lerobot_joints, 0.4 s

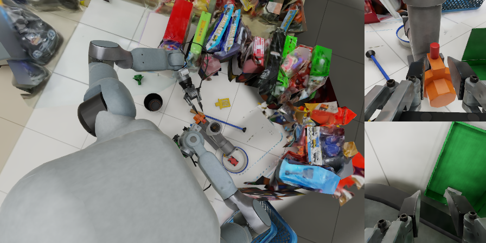R joints -26 73 -69 102 126 -24 68, 113 98 118, -20 18 -96, 42 -87 -25, 32. L joints 57 -36 8 -73 -31 -29 69, 302 169 198, -3 -92 -38, -100 3 1, 27. Camera 109 29 1191, 8 14 -99, 86 -51 0
{"right_j1.pos": -25.9, "right_j2.pos": 73.4, "right_j3.pos": -68.8, "right_j4.pos": 101.8, "right_j5.pos": 125.5, "right_j6.pos": -23.7, "right_j7.pos": 68.3, "right_grip.pos": 31, "left_j1.pos": 57.3, "left_j2.pos": -36.4, "left_j3.pos": 7.8, "left_j4.pos": -73.4, "left_j5.pos": -30.9, "left_j6.pos": -29.2, "left_j7.pos": 68.6, "left_grip.pos": 27}

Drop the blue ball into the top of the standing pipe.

{"right_j1.pos": -25.9, "right_j2.pos": 79.6, "right_j3.pos": -69.9, "right_j4.pos": 90.7, "right_j5.pos": 137.2, "right_j6.pos": -21.9, "right_j7.pos": 74.3, "right_grip.pos": 30, "left_j1.pos": 57.3, "left_j2.pos": -36.4, "left_j3.pos": 7.8, "left_j4.pos": -73.4, "left_j5.pos": -30.9, "left_j6.pos": -29.2, "left_j7.pos": 68.6, "left_grip.pos": 28}
